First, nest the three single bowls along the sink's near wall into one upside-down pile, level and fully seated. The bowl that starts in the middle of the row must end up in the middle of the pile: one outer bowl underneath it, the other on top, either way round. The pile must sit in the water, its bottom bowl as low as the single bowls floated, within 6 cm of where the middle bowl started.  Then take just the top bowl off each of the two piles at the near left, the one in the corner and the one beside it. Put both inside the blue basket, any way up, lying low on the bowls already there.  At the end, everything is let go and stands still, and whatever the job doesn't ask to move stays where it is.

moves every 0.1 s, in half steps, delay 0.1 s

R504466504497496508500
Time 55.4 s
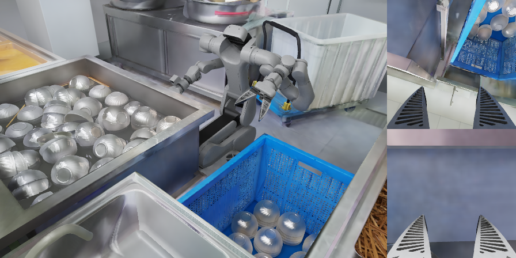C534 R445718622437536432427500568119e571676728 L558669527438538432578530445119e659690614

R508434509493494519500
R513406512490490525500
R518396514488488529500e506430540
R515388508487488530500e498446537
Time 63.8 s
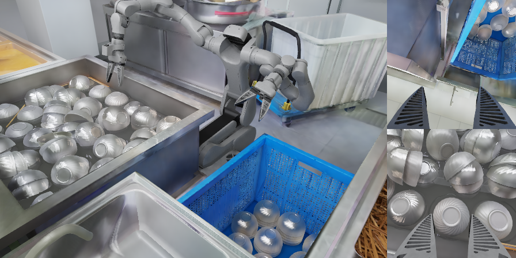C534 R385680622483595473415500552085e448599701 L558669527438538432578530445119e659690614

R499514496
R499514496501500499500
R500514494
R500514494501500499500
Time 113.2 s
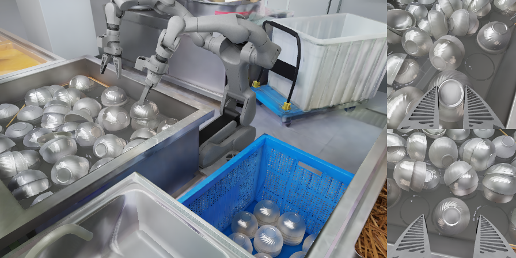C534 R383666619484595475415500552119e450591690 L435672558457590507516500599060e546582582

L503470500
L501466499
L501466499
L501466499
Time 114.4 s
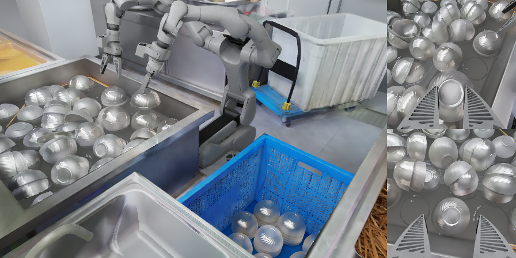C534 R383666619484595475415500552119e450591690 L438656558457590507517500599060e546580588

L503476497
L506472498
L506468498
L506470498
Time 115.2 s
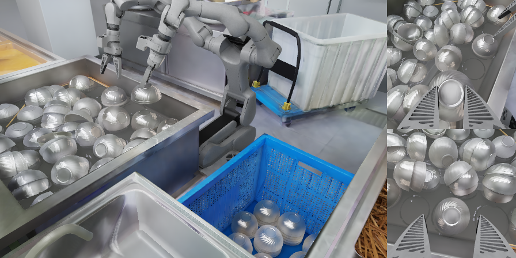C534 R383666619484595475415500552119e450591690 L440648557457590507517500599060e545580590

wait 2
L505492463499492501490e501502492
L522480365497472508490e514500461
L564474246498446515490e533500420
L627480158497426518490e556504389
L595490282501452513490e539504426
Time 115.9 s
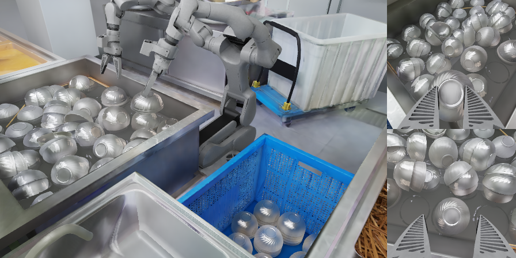C534 R383666619484595475415500552119e450591690 L450645520451587491490504599060e549580581

L639512280502448509490e547512424
L721536219501428507490e568524399
L674536295501446504490e551520428
L669548353505454503490e550522439
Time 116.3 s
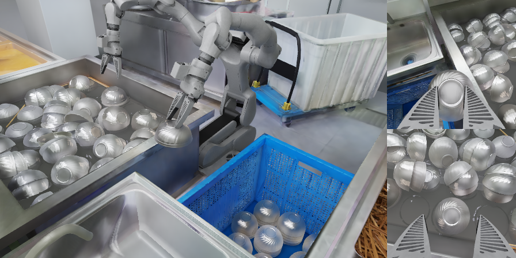C534 R383666619484595475415500552119e450591690 L484648469455584470449504586060e560583563

L697558352504450502490e556528437
L683560378503458497490e547526448
L563524460503486500490e521512479
L506502495
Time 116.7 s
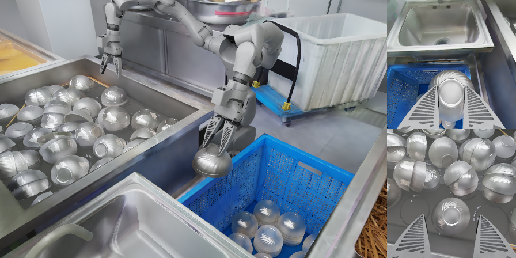C534 R383666619484595475415500552119e450591690 L516658445466585460427503568060e569587554

L503506500
hold
hold
L496500501
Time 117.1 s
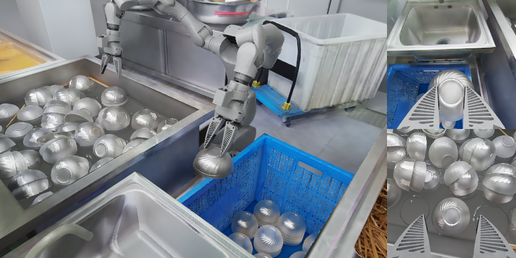C534 R383666619484595475415500552119e450591690 L517658444466585460426502568060e570587553

L500518497e503504495
L507570486502502496490e507520481
L511636477505506490490e508546461
L524706476509508489490e511574443
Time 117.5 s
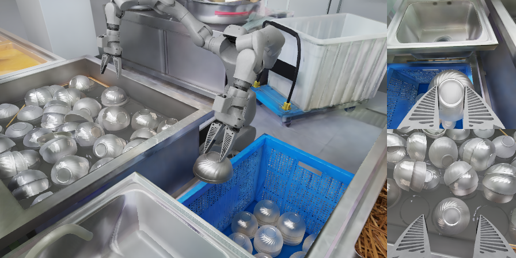C534 R383666619484595475415500552119e450591690 L517667442466586461428503569060e571590550

L542768484512506487490e521596433
L551798503511508488490e531612432
L564818527512508489490e543626437
L547696526509504495490e529580464
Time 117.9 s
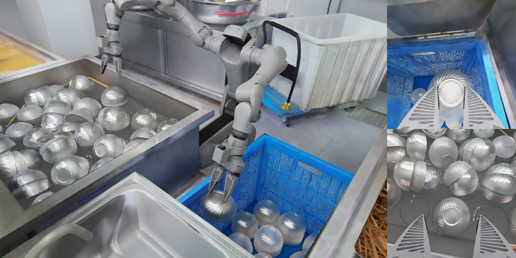C534 R383666619484595475415500552119e450591690 L524718440471590468432504573060e575608539

L556696542509502498490e536584471
L562734558503504500490e556606469
L591770593507502499490e574624475
L593732599505500503490e579616486
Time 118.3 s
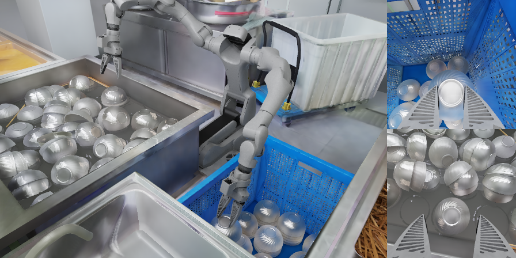C534 R383666619484595475415500552119e450591690 L534762449471592472435503576060e584627532

L596692594501496504490e579600499
L591650588501494504490e576582507
L578608573498494504490e566562511
L566574554499494501490e550542512
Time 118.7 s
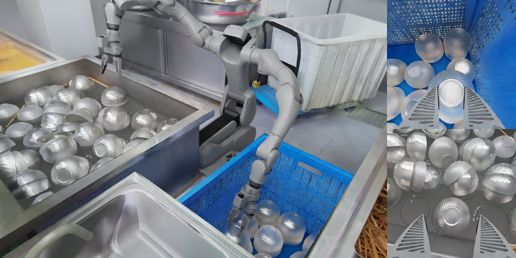C534 R383666619484595475415500552119e450591690 L550796465469590471433500574059e599646531

L539542535500496503490e531524508
L515516514e514510504
L504506504
hold
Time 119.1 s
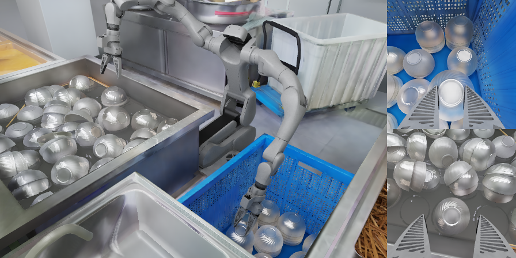C534 R383666619484595475415500552119e450591690 L557803471468590470431500572059e605651532

hold
hold
L499510499
L499522499
L500530500
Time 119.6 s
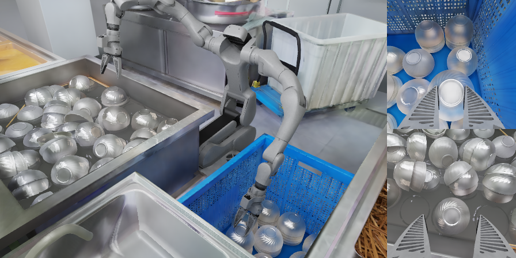C534 R383666619484595475415500552119e450591690 L557805471468590470431500573059e604652533

L500524503
L501524501
L499528499
L499530501499498499490
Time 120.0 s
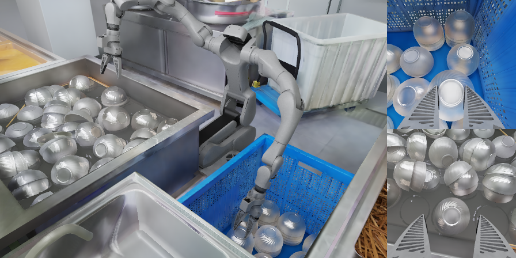C534 R383666619484595475415500552119e450591690 L557810471468590470431500573059e601656533

L500530503
L499530501
L500526500
L499518501
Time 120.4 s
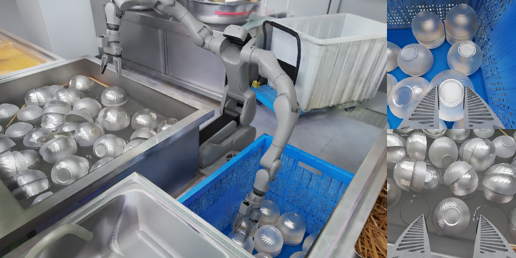C534 R383666619484595475415500552119e450591690 L557815471469590469431501572059e597661534

L499510501
L499504499501500501526
L499502499501500501526
L499500499500500500518
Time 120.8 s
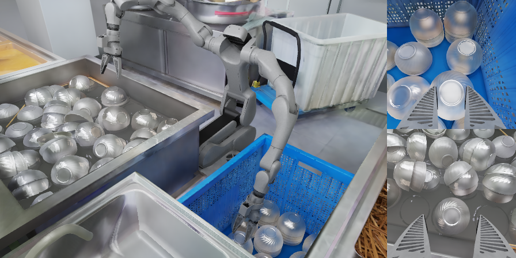C534 R383666619484595475415500552119e450591690 L557817471468590469431501573081e596664535

hold
hold
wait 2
L500488500500500500505
L500476500500500500505
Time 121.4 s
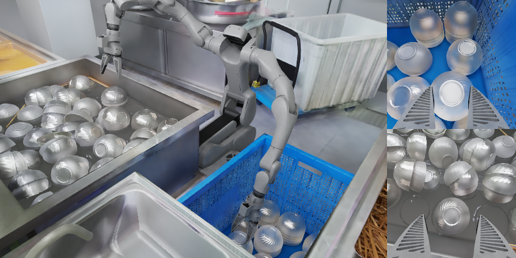C534 R383666619484595475415500552119e450591690 L556817471468590469431500573084e596663534

L504470499
L504476499
L504476499500500500519
L506472500500500500519
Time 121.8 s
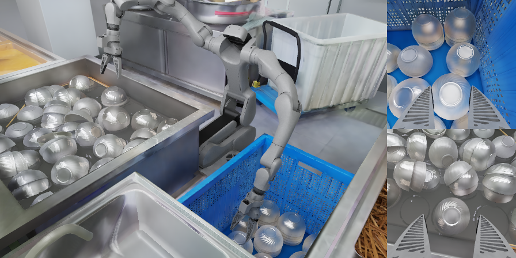C534 R383666619484595475415500552119e450591690 L556812471468590469431500572091e599658533

L504470499499500499510
L504470499
L503476500
L504476499500500500516
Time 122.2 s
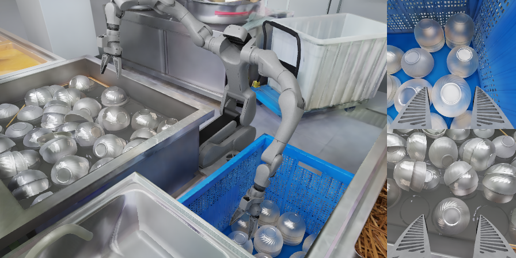C534 R383666619484595475415500552119e450591690 L556806471468590469431501572105e603653533

L504474499501500499515
L504472499501500499508
L501472499
L504484499
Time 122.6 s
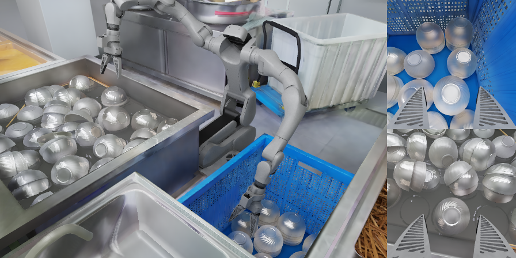C534 R383666619484595475415500552119e450591690 L556801471468590470431500572119e605649532

L504496499
L505502503
L505502503
L505502503
L506502500
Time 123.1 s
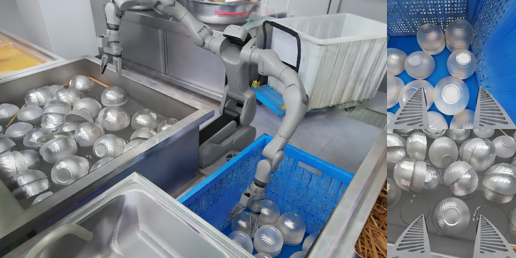C534 R383666619484595475415500552119e450591690 L556799470468590470431500572119e607648532

L504502502
hold
hold
hold
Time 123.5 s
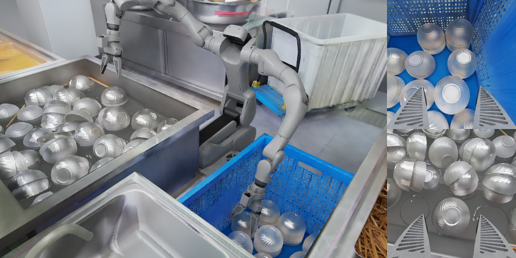C534 R383666619484595475415500552119e450591690 L557800470469590470431500572119e607648532

hold
hold
hold
hold
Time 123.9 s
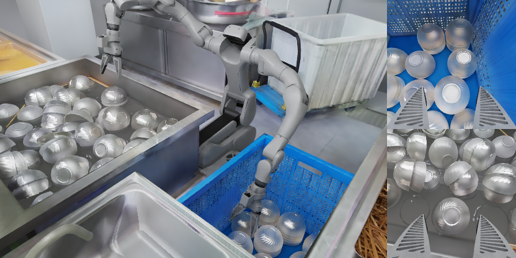C534 R383666619484595475415500552119e450591690 L557800471469590470431500572119e607648532

hold
hold
hold
hold
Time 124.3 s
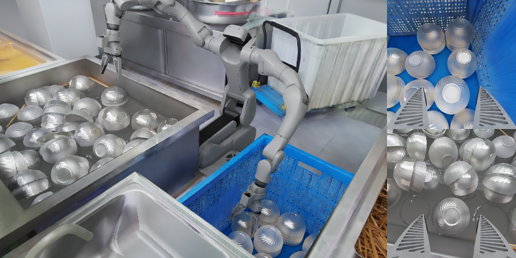C534 R383666619484595475415500552119e450591690 L557800471469590470431500572119e607648532

done
